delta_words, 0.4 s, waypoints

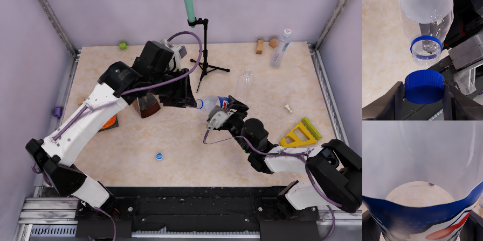R 116 784 494, -48 6 87, 59 -71 38, 61. L -6 646 420, 60 72 35, 80 -50 -33, 31. Camera 952, -4 87 48, 100 4 0

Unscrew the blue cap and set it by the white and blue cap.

R up 2 tipaway 0 close 41 L left 94 down 99 near 32 tipnear 16 ccw 18 tipleft 12 close 31
